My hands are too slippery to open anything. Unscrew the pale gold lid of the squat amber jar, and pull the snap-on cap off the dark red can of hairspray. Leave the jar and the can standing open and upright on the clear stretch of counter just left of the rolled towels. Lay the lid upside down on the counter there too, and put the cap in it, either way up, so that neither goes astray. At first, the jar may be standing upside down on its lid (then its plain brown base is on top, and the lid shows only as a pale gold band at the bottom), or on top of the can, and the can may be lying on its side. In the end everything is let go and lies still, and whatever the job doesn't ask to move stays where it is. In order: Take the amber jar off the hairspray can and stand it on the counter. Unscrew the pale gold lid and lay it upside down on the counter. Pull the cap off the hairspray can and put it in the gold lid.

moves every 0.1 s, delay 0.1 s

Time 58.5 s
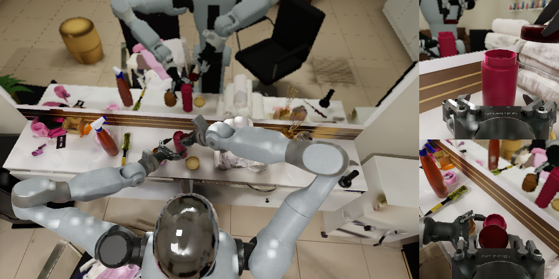C558 R476743394454576546571500570056e585652321 L469772408558534574578500438099e355703308

R513526485499506499490 L487491482
R509532488499505499490 L484488479
R507534490499505499490 L485487480
R506535491499506499490e501518517 L482488483
R505534491499506500490e502522519 L480488486
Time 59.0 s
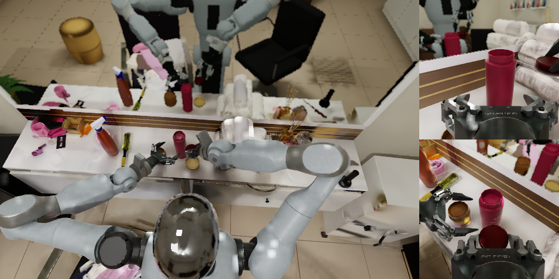C558 R483757389461577551579499562056e585653322 L461768400558535573579500438101e350706292

R504533490500505501490 L477488489
R505533490500505500490 L476487491
R506535488499505499490 L486491496
R506531489499505500490e499523517 L497495500
R504520492500503500490e503519512 L502496500
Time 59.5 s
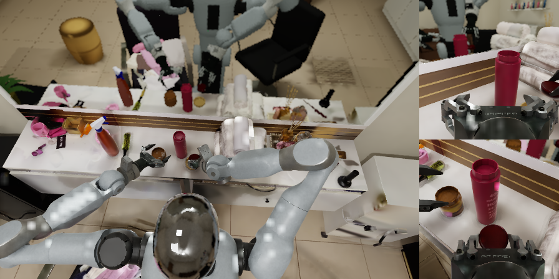C558 R486773385467576555585499552056e584662330 L451765395558535574579499438101e348712274

R501515494500503501490 L502497500
R501514496500503500490 L502497500
R502516494499502500490 L502497500
R502512496 L502498500
R502510497500501500490
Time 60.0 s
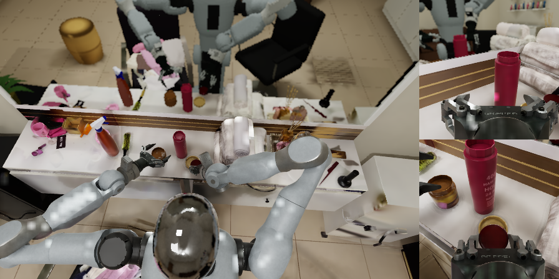C558 R488782382469577556588500548056e583669335 L451764395558535574579500438101e348712274

R501508498501502500490e500511506
R500506498e501511505
R499505498
R500503500500501500490
R501504500
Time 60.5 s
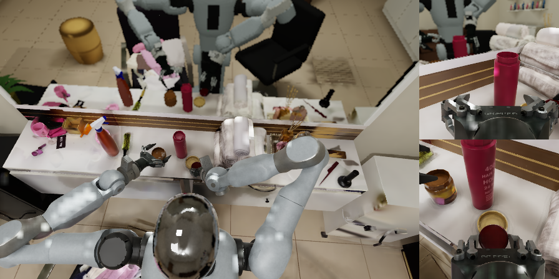C558 R489785381471577557589500546056e583672337 L452764395558535573578500438101e348712275

R499504499
R500503500500501500490
hold
hold
R499499501
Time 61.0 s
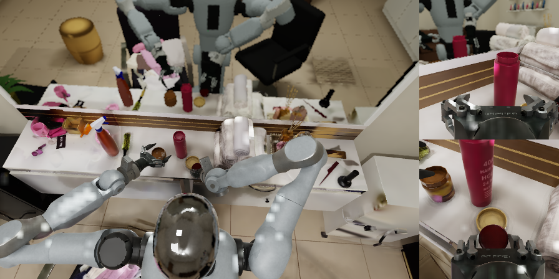C558 R489787381472577557590500544056e583673338 L452764395558535573578500438101e348712275

R499499501
R499499501e503504501
Re503504501
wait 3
R496500508
R492501515
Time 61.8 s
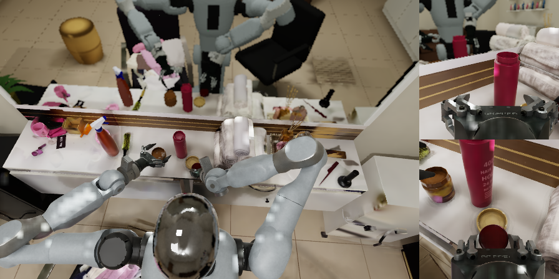C558 R489787381472577557590500544056e583675338 L452764395558535573578500438101e348712275

R490501518
R490502518e497512507
R490503518e498516507
R490505518
R493510514
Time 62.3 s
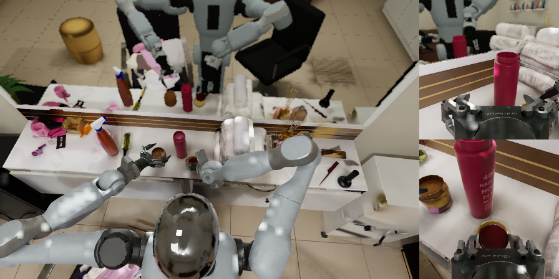C558 R484788390472577557590500544056e581679341 L452764395558535573578500438101e348712275

R495516509
R498516503e501520506
R500512500e505519504
R500505499500500501514
R500501499500500500506
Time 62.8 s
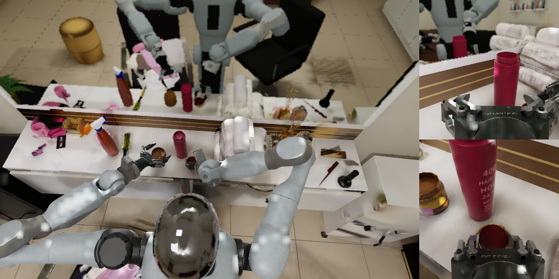C558 R482793393472577558590500545057e580685344 L452764395558535573578500438101e348712275

hold
hold
hold
hold
R499490499
R499479499
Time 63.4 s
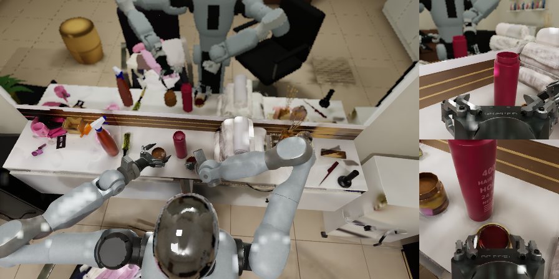C558 R482793393472577557590500544062e580685343 L452764395558535573578500438101e348712275

R501471499
R504471495e517494489
R505471492e519496489
R503471491
R508465482501500501540
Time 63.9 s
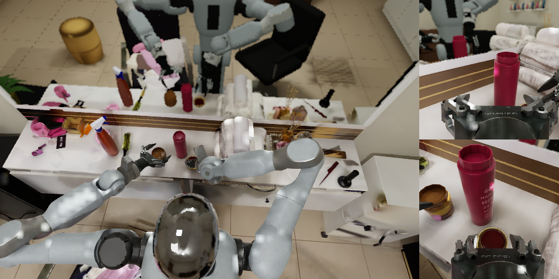C558 R484780390472577557590500544062e586681339 L452764395558535573578500438101e348712275

R513459474501500501540
R508474482500499500529e518494485
R501490495501499500510e508503496
hold
hold
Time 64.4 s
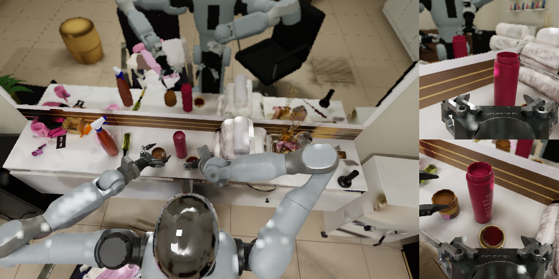C558 R487768383471577557589500545102e593676333 L452764395558535573578500438101e348712275

hold
hold
hold
hold
hold
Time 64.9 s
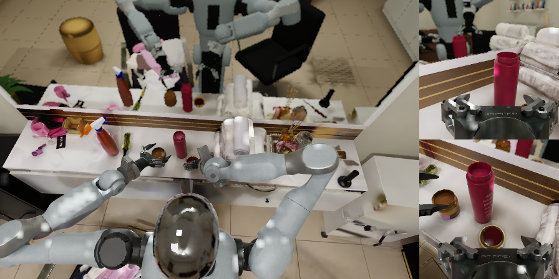C558 R487768383471577558589500545102e593677333 L452764395558535573578500438101e348712275

hold
hold
hold
hold
hold
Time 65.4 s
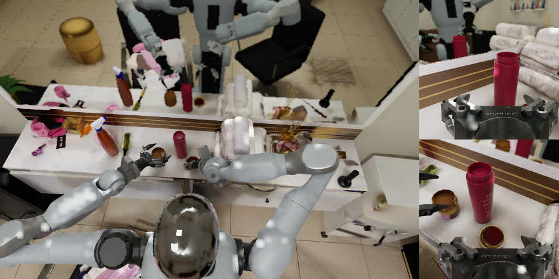C558 R487768383471577558589500545102e593677333 L452764395558535573578500438101e348712275

hold
hold
hold
hold
hold
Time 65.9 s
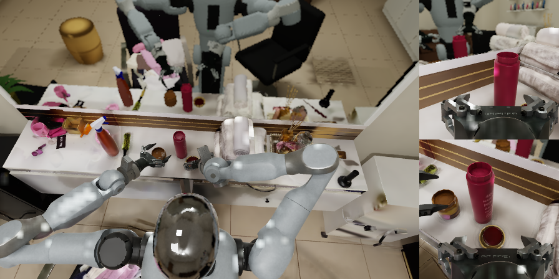C558 R487768383471577558589500545102e593677333 L452764395558535573578500438101e348712275

done
